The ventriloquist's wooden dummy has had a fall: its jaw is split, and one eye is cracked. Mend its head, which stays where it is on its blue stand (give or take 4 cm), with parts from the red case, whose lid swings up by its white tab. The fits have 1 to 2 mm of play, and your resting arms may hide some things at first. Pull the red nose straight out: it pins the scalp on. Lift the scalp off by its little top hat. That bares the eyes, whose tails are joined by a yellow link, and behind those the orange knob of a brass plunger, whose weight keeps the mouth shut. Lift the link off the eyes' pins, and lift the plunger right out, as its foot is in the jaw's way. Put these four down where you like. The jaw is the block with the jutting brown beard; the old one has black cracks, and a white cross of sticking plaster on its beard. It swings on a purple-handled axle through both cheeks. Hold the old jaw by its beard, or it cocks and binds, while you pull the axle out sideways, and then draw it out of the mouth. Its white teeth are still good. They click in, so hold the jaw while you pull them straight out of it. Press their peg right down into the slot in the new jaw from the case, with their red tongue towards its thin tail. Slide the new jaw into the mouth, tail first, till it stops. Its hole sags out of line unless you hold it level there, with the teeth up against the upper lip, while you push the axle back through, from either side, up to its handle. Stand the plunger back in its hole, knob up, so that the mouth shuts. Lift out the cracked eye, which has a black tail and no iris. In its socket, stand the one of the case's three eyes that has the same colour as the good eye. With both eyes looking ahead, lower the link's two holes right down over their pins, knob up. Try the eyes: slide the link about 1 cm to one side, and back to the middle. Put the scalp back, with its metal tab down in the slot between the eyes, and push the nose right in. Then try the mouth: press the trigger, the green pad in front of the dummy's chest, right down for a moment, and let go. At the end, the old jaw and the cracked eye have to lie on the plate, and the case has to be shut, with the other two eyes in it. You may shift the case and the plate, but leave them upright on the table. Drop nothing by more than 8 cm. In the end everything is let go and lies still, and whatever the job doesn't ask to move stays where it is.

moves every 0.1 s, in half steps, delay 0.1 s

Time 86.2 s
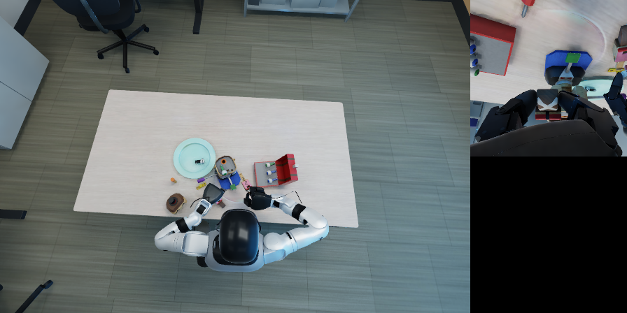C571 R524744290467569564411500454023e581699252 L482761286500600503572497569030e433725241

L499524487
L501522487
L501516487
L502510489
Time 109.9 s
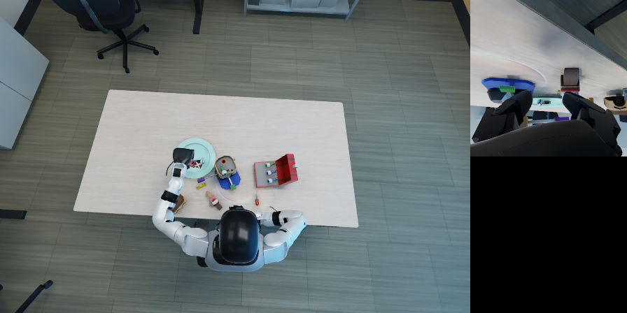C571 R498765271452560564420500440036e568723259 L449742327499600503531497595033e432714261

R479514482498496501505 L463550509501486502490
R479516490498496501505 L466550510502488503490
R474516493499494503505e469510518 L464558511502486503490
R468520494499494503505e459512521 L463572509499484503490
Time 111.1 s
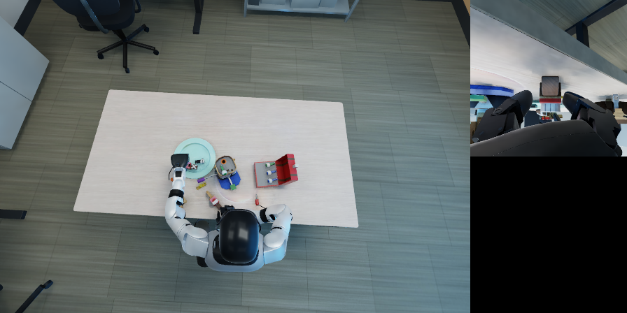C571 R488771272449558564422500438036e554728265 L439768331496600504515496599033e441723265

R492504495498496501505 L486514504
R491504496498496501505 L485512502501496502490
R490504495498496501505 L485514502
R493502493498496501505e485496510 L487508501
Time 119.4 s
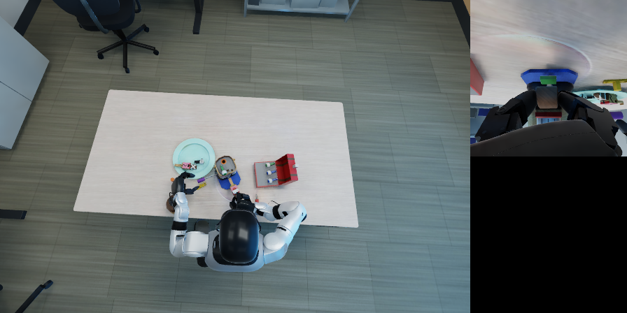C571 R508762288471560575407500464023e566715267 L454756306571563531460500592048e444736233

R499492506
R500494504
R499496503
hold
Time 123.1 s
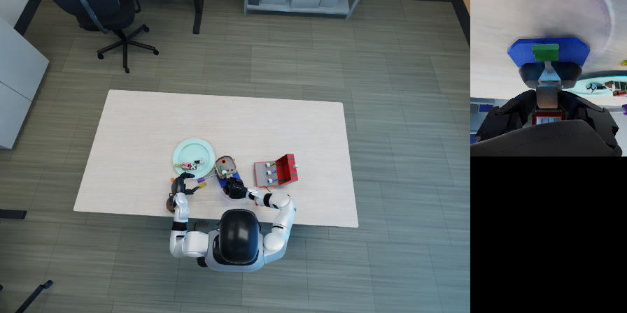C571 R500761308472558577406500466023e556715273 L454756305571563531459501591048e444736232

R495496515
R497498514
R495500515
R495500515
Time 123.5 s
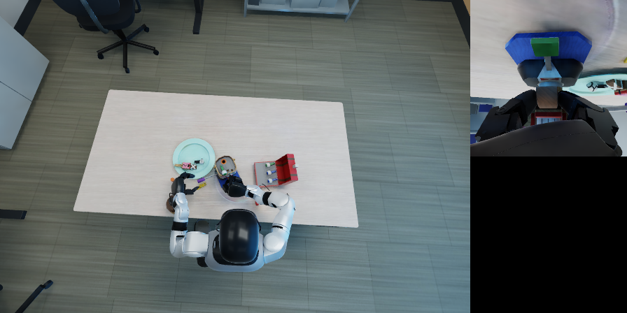C571 R499761310472558576406500466023e555715273 L454756305571563531459501591048e444736232

R499498513
R501496509
R500496504
R500496504
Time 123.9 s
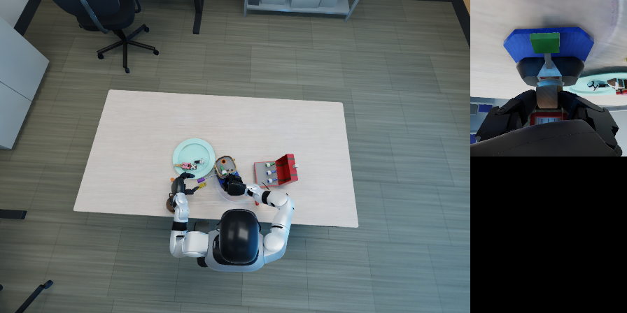C571 R499761311472558576406500466023e554715274 L454756305571563531459501591048e444736232

hold
hold
hold
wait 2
L500500500500500500480
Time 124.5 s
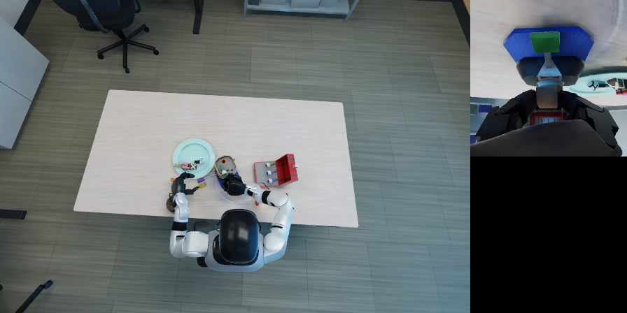C571 R499761311472559576406500466023e554715274 L454756305571563531459501591048e444736232

L500500500500500500480
L509508504500500500486
L516512506500500500493
L520516506
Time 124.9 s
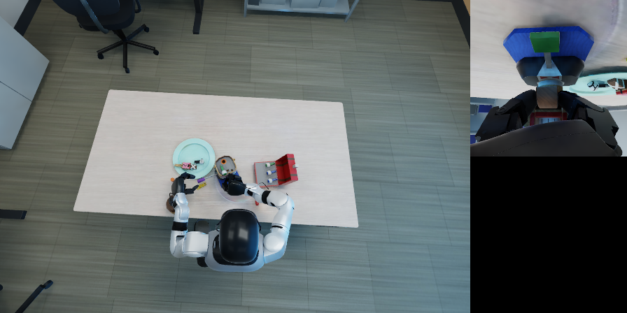C571 R499761311472559576406500466023e554715274 L455756306571562532459500591035e444736232

L518516505
L516516506
L514514508
L516514506
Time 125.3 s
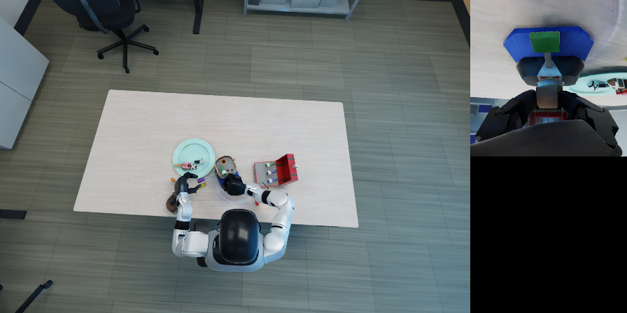C571 R499761311472559576406500466023e554715274 L457758307571563532459500591034e446737233

L515512505
L511510502
L507506503
L504502502
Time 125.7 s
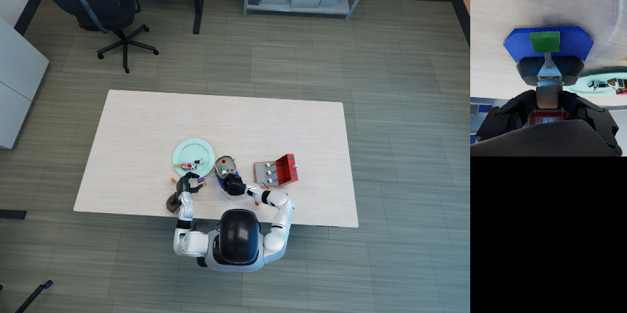C571 R499761311472559576406500466023e554715274 L459760307571563532459500591034e447738234

L504502502
L503502501
L503502501
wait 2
L503500501499500498469
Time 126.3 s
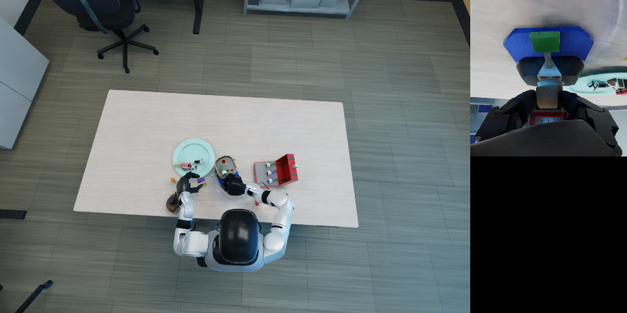C571 R499761311472559576406500466023e554715274 L459760307571563531459500591034e447738234

L502500499499498498469
L500500500499498498479
L500500500500500500489
L500500500500500500489
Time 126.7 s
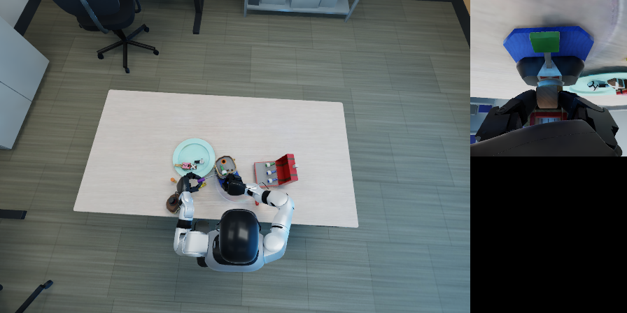C571 R499761311472559576406500466023e554715274 L459760307571562532459501591016e447738234

L500500500500500500489
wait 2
L502494499497498507490
L502488499493498512490
L508490502495498510490
L512494504499500506490
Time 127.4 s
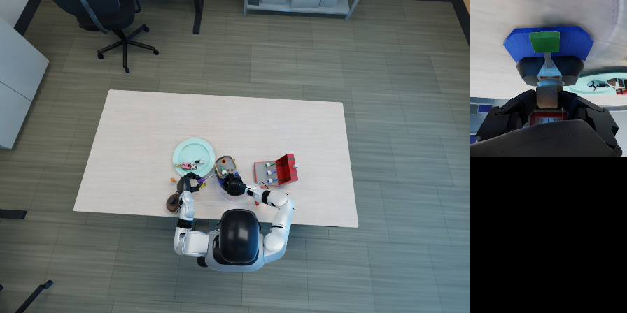C571 R499761311472559576406500466023e554715274 L460759307568566530458502591016e447738235

L512498504
L513498506
L514498508
L514498508
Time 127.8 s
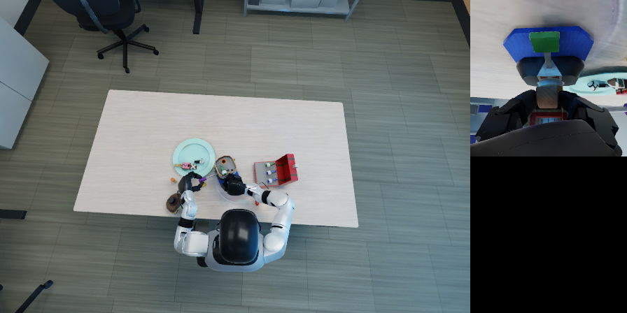C571 R499761311472559576406500466023e554715274 L462759308568567530458502591016e448738237

L508498505
L504498502
hold
hold
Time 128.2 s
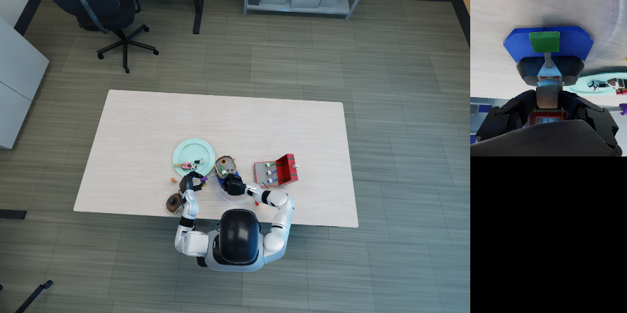C571 R499761311472559576406500466023e554715274 L463759309568567530458502591016e448738237

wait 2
R499502498 L507498503
R499504498 L512498507
R499504498 L513498506
R498504497 L517498508
R497504495 L519498507
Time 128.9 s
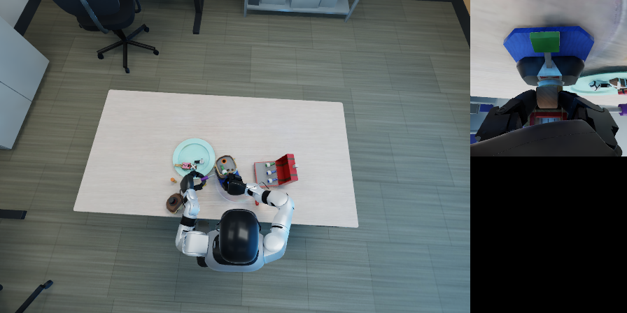C571 R499761312473558577406501467023e554715274 L464759310567567531457501590016e449739239

R497504495 L520500506
R496504493 L520500506
R496504493 L518502505
R496504493 L516502506
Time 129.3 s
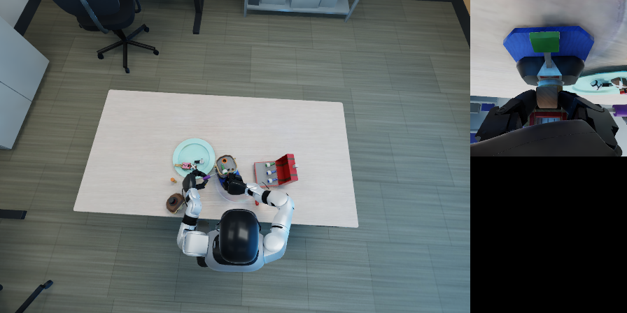C571 R499761312474558577406501467023e554715274 L467759311568567531458501591016e450739240

R497504495 L516502506
R498504497 L518502505
R498502497 L515504505
R501502497 L518504505
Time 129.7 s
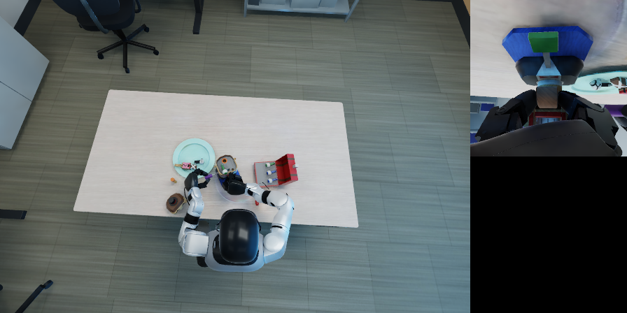C571 R499761312473558577406500467023e554715274 L469758312568567531458501591016e452740242

L518502505
R498502497 L518502505
R498502497 L518502505
L520504506
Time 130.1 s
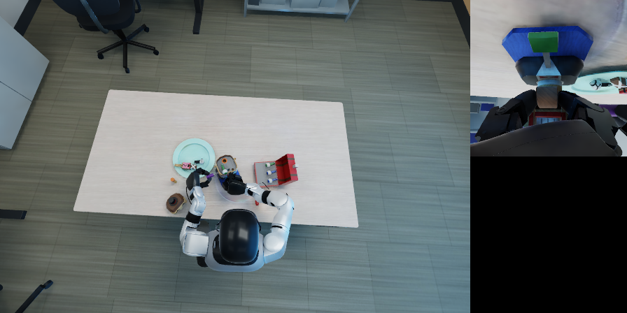C571 R499761312473558577406500467023e554715274 L471758313567567531457501590016e453740243

L520502506
L520502506
L523502507
L523502507
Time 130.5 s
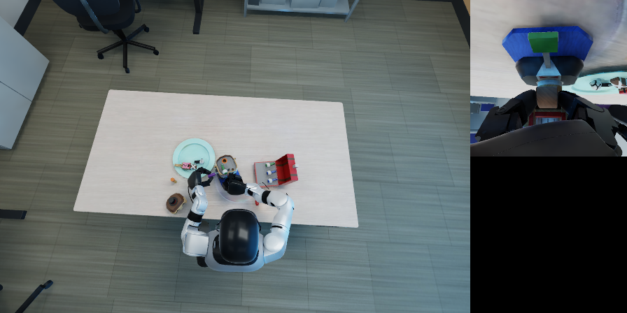C571 R499761312473558577406500467023e554715274 L473758314567567532457500590016e454740244

L520502506
L520504506
L519504504
L514502503
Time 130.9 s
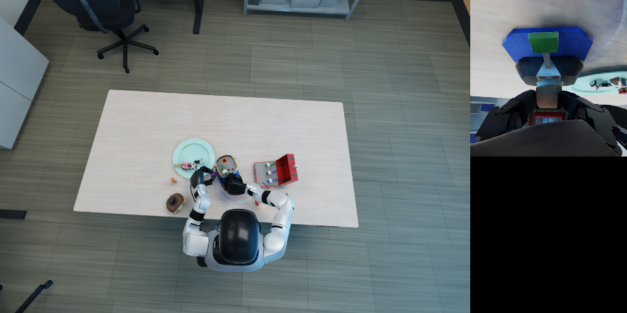C571 R499761312473558577406500467023e554715274 L476758315568567531458500591016e456740246

L509502499
L506504498
L506504498
L506502498
L506502498
L506504498
L504502500
hold
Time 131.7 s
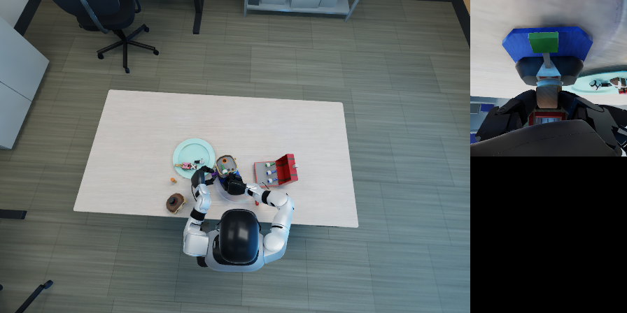C571 R499761312473558577406500467023e554715274 L477758316567567531458500591016e457741246

hold
hold
R500500500500500500521 L502502499499500498526
R500500500500500500521 L502502499500500500526
R506488484500500500517 L488488493500500500522
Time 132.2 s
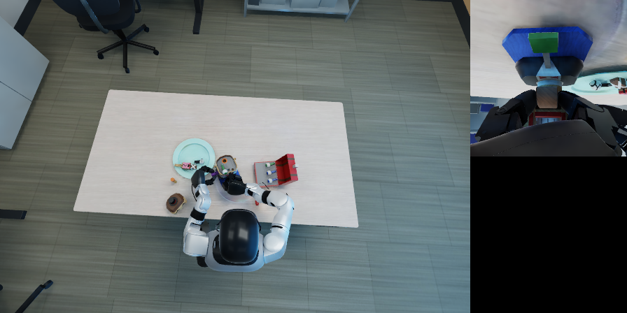C571 R499761312473558576406500466027e555715274 L478759315568567530458501591022e456740246

R513476473501502502511 L474472488500498500513
R522454460501504502507 L453450485502500503510
R531440459501510502506 L443438484503500505507
R540452481496524505506 L440450488503506512506
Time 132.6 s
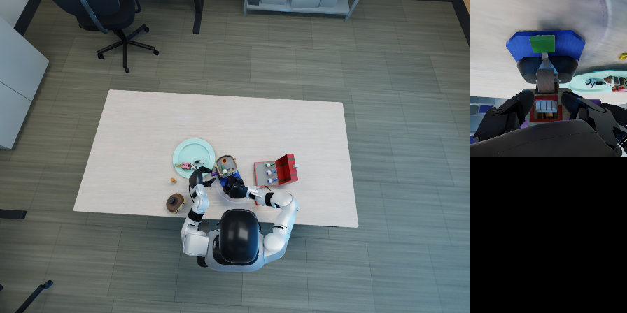C571 R501756306473559576406500467031e559712273 L473754313568568528460502592029e453739246

R544474505493536507506 L446470494501512516506
R550490527490544506505 L445486499501514521505
R558494535490548506505 L446490501502516522505
R560494538490550506505 L443494500503516524505
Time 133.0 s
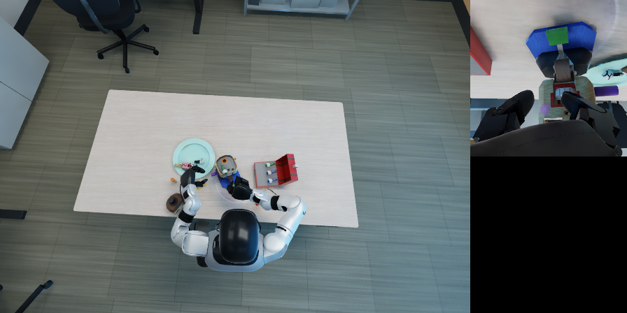C571 R509752307487563577401496487032e565709270 L464750312562575521469498595030e443734245

R560494538491550508505 L442492502503516524505
R561494540489550509505 L443490503503516524505
R561496537489550509505 L443490503503516524505
R561494537490550506505 L441490504503516524505
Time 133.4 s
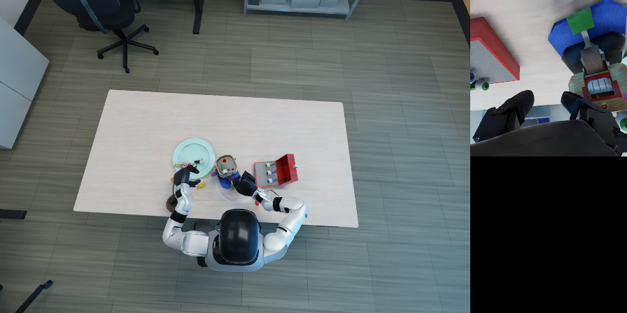C571 R518752312505568573401491514032e567709268 L456750311553583514481495598030e436729243

R564494537490550506505 L440490503503516524500
R566494536490550506505 L440488503504516526500
R566496536490552506505 L440486503504516526500
R567496538490552506505 L439486505504518526500
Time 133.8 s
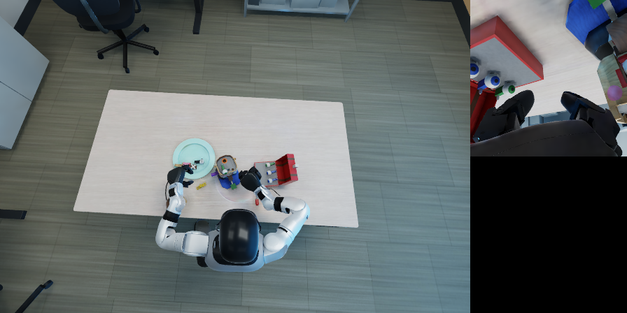C571 R527752316520574565409490540032e568709268 L448751310542590507494494600031e432724242

R570496539490552506505 L439486505505516523500
R569496537490552506505 L439486505505516523500
R569494537490552506505 L438484504505516523500
R569494537490552506505 L438482506506516525500
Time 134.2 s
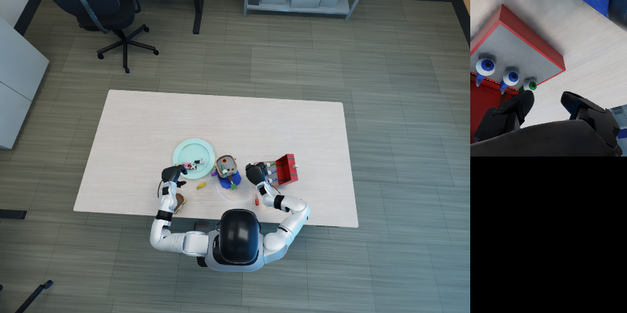C571 R536752322533579552424490564032e568709268 L440751310531595502507495600031e429719242

R567494535490550506505 L438482504506516525500
R569492537492550505505e493506504 L438484504507516526500
R569490537492552505505 L438486506507516526500
R569496537492552505505 L439496505506516527500
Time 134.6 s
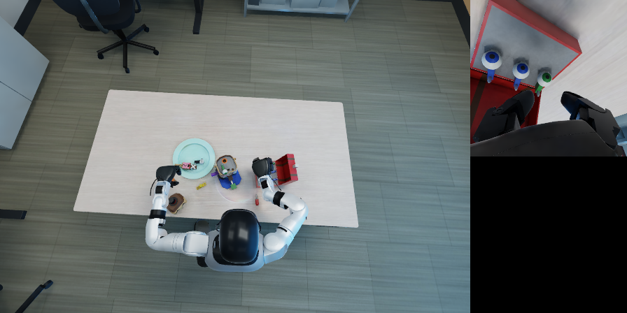C571 R544752326541583538440493580032e566710269 L432751310519598500518497598031e427715242

R565504532489550505505 L444504505504516526500
R551500524495536503505 L460502504505510518500
R541508516497526502505 L470504505506506513500
R531516511498520501505 L478506507506504510500
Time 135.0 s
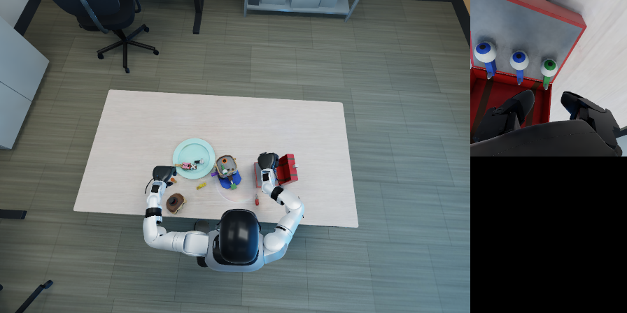C571 R552754331545586522461497592032e563712271 L426754309507600498529500596031e426713245

R525522510498518501505 L478506507507502507500
R526518507500518500505 L481506507506500506500
R526512507501516497505 L483502506506500506500
R525510506501514497505 L484498508506500506500
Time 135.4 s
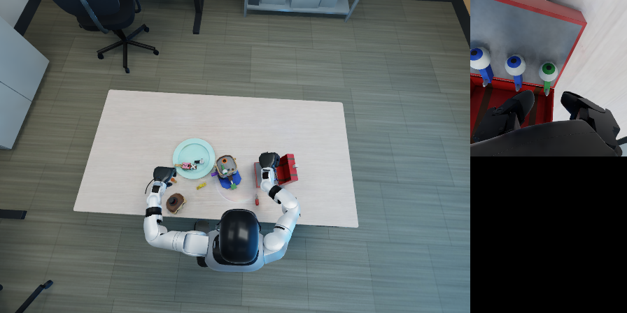C571 R553758331545587518467498594032e560714271 L425757309504600498532501595031e427714246

R525510506499514498505 L484498508506500506500
R525510506499512498505 L484498508507498503500
R522510505500512500505 L484498508507498503500
R521504503502510499505 L485492507507498503500
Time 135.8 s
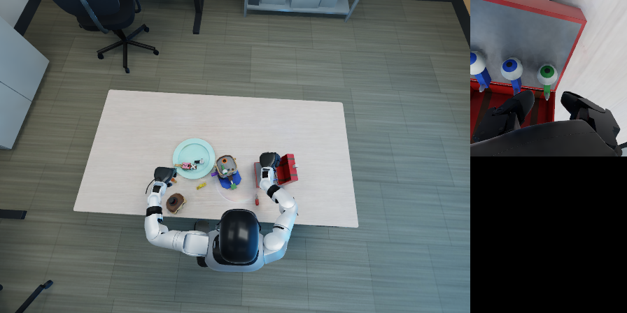C571 R554761332546588514471499596032e558716272 L424760309501600498533502594031e427715247

R518500503501508497505 L487488509507498503500
R517496501501506497505 L487484509506496501500
R515496502501506497505 L487484509507496500500
R517494501501506497505 L488484508507496500500
